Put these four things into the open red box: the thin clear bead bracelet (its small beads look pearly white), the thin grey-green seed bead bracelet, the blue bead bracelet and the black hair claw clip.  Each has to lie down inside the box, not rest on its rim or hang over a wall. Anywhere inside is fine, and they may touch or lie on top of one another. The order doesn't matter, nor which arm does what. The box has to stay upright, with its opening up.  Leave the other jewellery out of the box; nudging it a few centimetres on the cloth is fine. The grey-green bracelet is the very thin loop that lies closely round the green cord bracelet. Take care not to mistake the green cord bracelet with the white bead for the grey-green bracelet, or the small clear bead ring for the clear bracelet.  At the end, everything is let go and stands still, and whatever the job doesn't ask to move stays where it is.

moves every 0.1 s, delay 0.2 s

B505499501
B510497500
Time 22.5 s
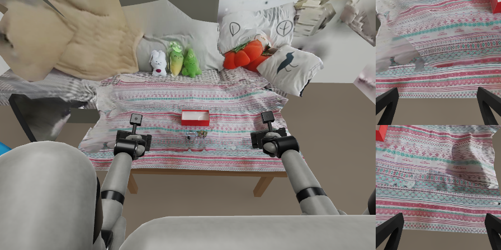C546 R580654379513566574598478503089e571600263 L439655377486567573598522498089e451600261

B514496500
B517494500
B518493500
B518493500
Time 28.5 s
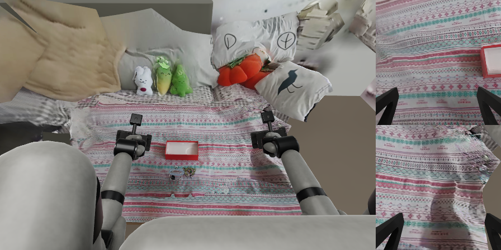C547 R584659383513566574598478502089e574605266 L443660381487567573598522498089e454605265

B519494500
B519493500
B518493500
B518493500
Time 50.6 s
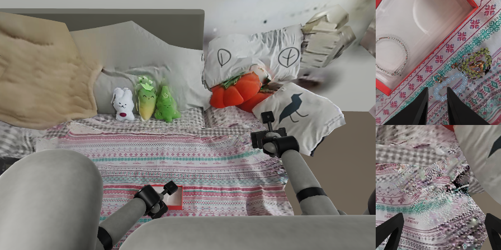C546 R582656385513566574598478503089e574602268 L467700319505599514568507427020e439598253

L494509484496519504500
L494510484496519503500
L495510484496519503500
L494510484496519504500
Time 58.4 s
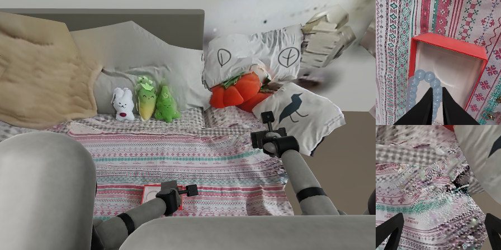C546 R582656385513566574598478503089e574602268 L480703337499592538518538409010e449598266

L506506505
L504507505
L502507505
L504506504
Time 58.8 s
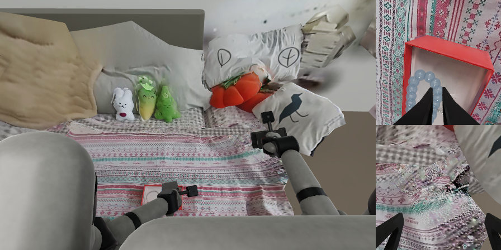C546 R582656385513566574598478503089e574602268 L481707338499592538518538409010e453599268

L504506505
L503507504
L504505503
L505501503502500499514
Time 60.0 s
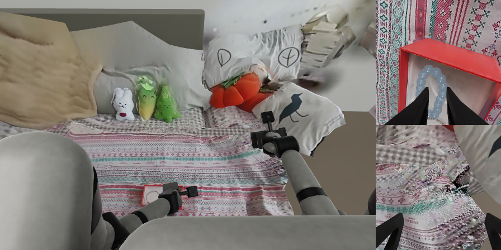C546 R582656385513566574598478503089e574602268 L481711340499592540518540410019e458600270

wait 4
L500485496500500500491
L500471493500500500491
L495471487499499500494
L485480481497497501500
L486490480495490499500
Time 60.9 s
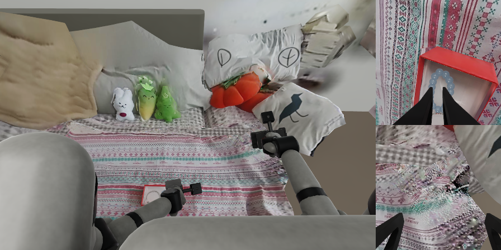C546 R582656385513566574598478503089e574602268 L485702340501590543519543411010e452599267

L493496480493484496500
L495500480493481496500
L495499483495481496500
L494501482495481496500
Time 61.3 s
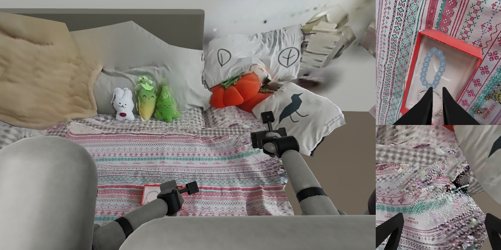C546 R582656385513566574598478503089e574602268 L481698334497592538533537413010e446599262

L498502481494481495500
L499502482495481495500
L500501483495481495500
L500503482495481495500
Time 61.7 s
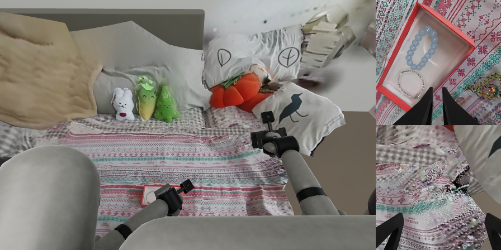C546 R582656385513566574598478503089e574602268 L477698328492595531557529424010e448602256

L500504483495482495500
L500505483495482495500
L500505483495481495500
L502506484495481494500
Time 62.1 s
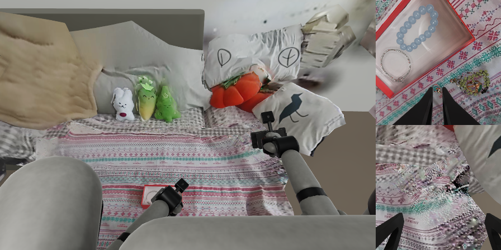C546 R582656385513566574598478503089e574602268 L475699322490597523577522440010e454606250

L503506484495481494500
L502507485495481495500
L503507486495482494500
L503509486495482494500
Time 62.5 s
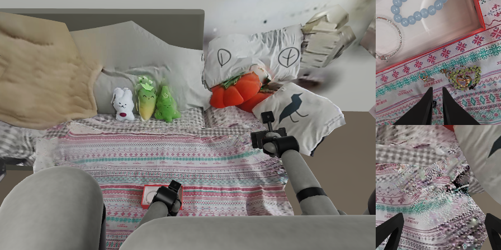C546 R582656385513566574598478503089e574602268 L473701317491598515592514463010e461609245

L501510485494481495500
L503510484494481494500
L505509487495482494500
L504510489495483495500
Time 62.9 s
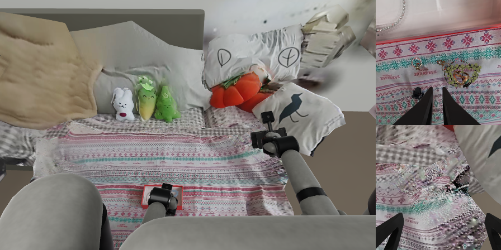C546 R582656385513566574598478503089e574602268 L472705312494600507599507488010e470611244

L504510490495484495500
L506510494498491496500
L506509498500498498500
L504508500e506500504
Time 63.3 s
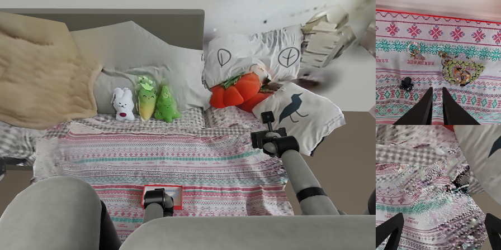C546 R582656385513566574598478503089e574602268 L471709308498600501599502510010e477611246

L502507501e506500506
L504506503
L504507501
L501505504
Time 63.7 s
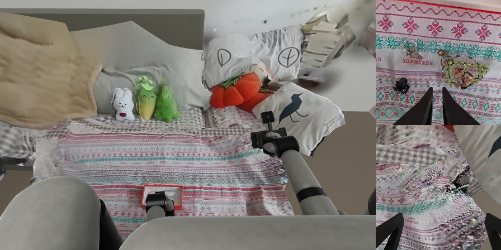C546 R582656385513566574598478503089e574602268 L471713306498600500599502511010e479611247

L501502505
L502500505
L502499505
L502499505
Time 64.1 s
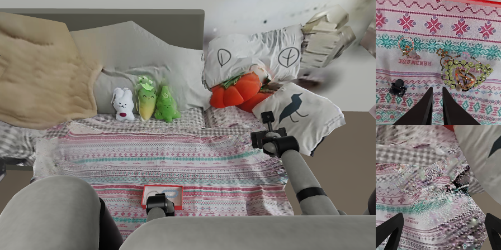C546 R582656385513566574598478503089e574602268 L472715306498600500599502511010e479611248

L502499505
L502499504
L501499503
L501500502
hold
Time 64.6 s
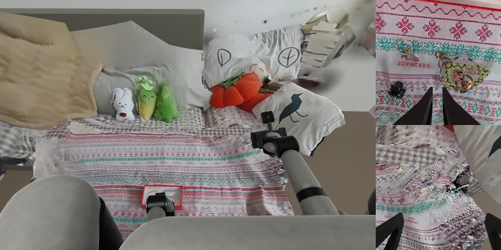C546 R582656385513566574598478503089e574602268 L472715306499600500599501511010e479611248

hold
hold
hold
L500503499
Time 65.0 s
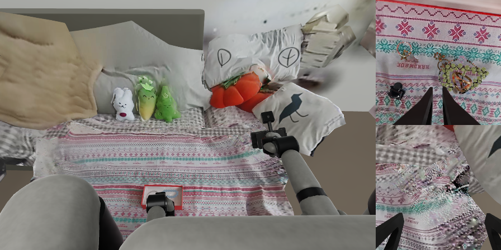C546 R582656385513566574598478503089e574602268 L472714307499600500599501511010e479611249

L500506500
L500506500
L501505502
L500506502
L500505501
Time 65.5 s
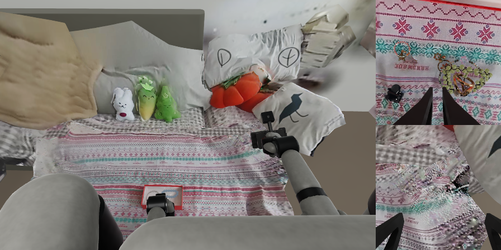C546 R582656385513566574598478503089e574602268 L472716307499600500599501511010e479611250

L500505501
L500506502
L500505502
L500504502
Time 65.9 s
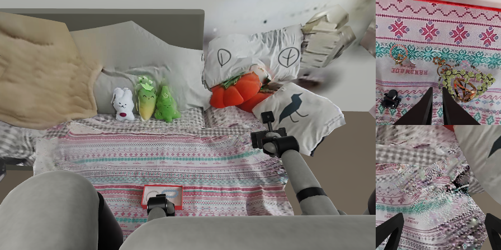C546 R582656385513566574598478503089e574602268 L472719307499600500599501511010e479610252

L501504501
L500504501
L499503501
L499502502
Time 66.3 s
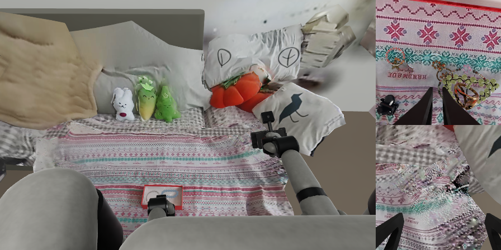C546 R582656385513566574598478503089e574602268 L472721307499600500599501511010e479610254

hold
L500501500499500499489
L500500500500500499489
hold
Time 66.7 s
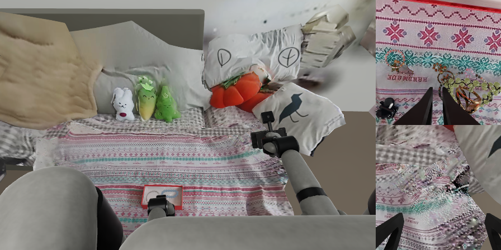C546 R582656385513566574598478503089e574602268 L472722307499600500599501511007e479610255

hold
L500501498
L500501498
Re500500500 Le500500500
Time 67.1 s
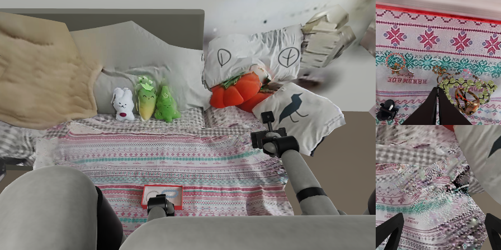C546 R582656385513566574598478503089e574602268 L472721308500600501599500511002e479610255

L501499497
L501497495
L501495496
L500495496
L499494498
Re500500500 L500496499e498501497
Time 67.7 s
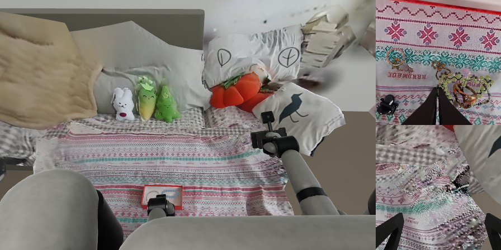C546 R582656385513566574598478503089e574602268 L472720307500600501599500511002e479610253

L500496499
L498494498
L498493499
L499493498
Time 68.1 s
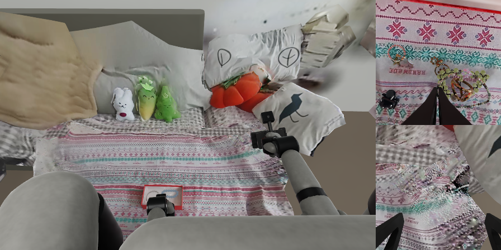C546 R582656385513566574598478503089e574602268 L473718307501600501599499511002e479610251

L500496498
hold
hold
hold
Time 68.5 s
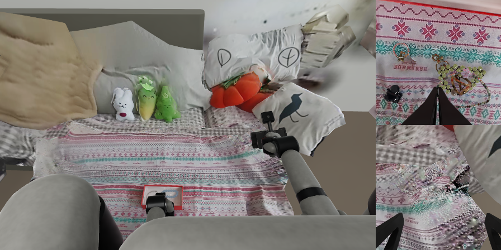C546 R582656385513566574598478503089e574602268 L472716307501600501599499511002e479611249

hold
hold
hold
hold
hold
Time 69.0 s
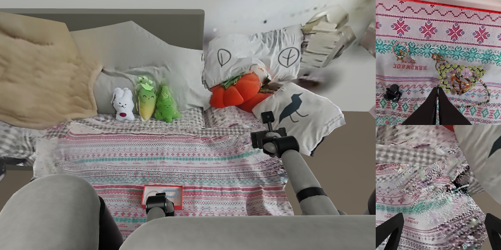C546 R582656385513566574598478503089e574602268 L473716307501600501599499511002e479611248

hold
L497488504502500500498
L495476508504500500498
L491465515507500501498
L490460516508501500498
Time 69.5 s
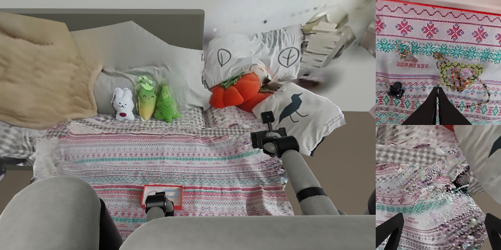C546 R582656385513566574598478503089e574602268 L472712308500600503599499511002e479611246

L486472522508501500498
L482487527507500500498
L485494527506500499498
L481495534507500499498
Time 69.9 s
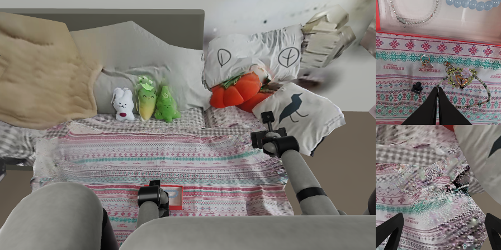C546 R582656385513566574598478503089e574602268 L467699315498599512599500510002e476611241

L482498536507501499498
L481499534507500499498
L482501535507500499498
L483505532507500499498
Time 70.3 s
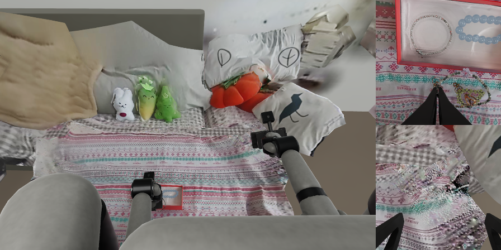C546 R582656385513566574598478503089e574602268 L460698326499598520600499510002e472611247

L487503525505500500498
L493508516
L497514512
L498514508
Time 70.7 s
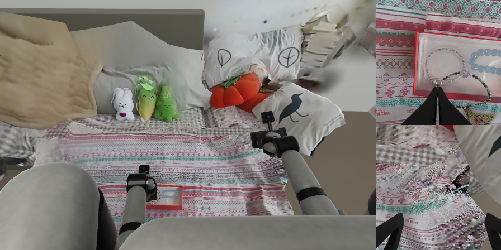C546 R582656385513566574598478503089e574602268 L454700335498597526600499510002e469609255

L500507509
L501504510
L501505508
L502506506
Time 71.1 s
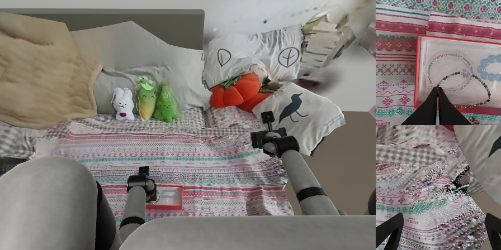C546 R582656385513566574598478503089e574602268 L453706336498597526599499510002e468608260

L501506506
L501506507
L501505507
L502503508
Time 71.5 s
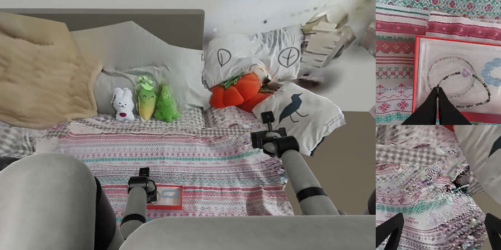C546 R582656385513566574598478503089e574602268 L453709337498597526599499510002e468607262

L502500507502501499514
L502498507502501499511
L502499505501501499508
L501498505
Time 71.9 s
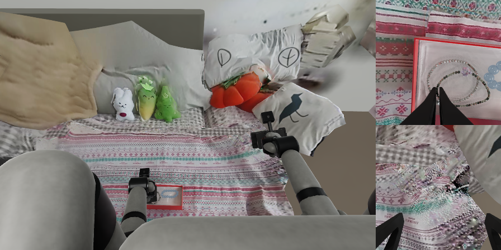C546 R582656385513566574598478503089e574602268 L453710337498597526599499510007e468606265

L501498505
L501499504
L501499503
L501499502
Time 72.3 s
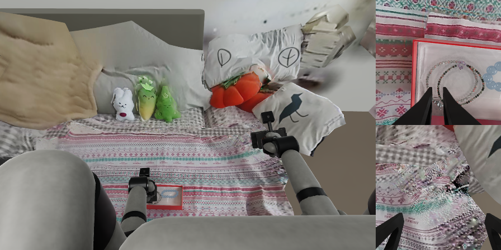C546 R582656385513566574598478503089e574602268 L453710338499596526600499509011e468606265

hold
hold
hold
L500487496500500500521
L500473493500500500521
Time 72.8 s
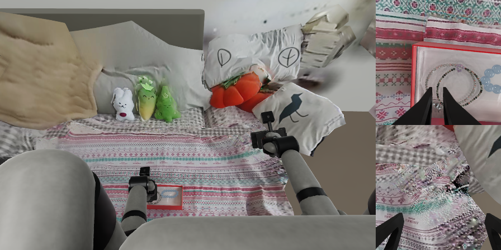C546 R582656385513566574598478503089e574602268 L453710338499596527600499509011e468607264

L502473481498503500512
L502481467495506500500
L503494457492510501500
L504502456491514502500
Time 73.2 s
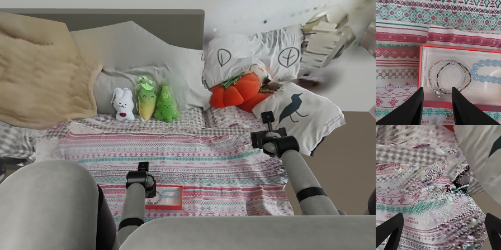C546 R582656385513566574598478503089e574602268 L453699337499596528600499507031e468609255

L503505466493511501500
L500508468494510502500
L502510465493513502500
L503509471493511502500
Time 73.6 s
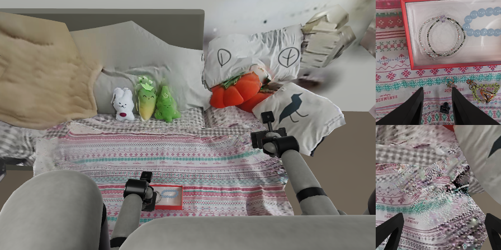C546 R582656385513566574598478503089e574602268 L456698324501598519600500492031e461610244

L499512469493510503500
L500514469493513502500
L501513473493511501500
L498514475494509502500
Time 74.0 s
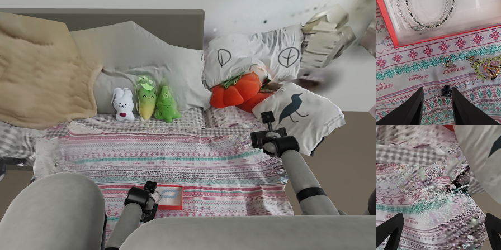C546 R582656385513566574598478503089e574602268 L457702313502599511597501476031e456608240

L499513479495509503500
L500512480495509502500
L498509487497507501500
L496509494499504501500
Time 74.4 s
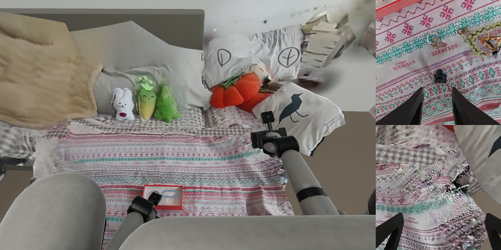C546 R582656385513566574598478503089e574602268 L459707303501600502593500464031e452607239

L498509496
L500509497
L501508499
L502507500
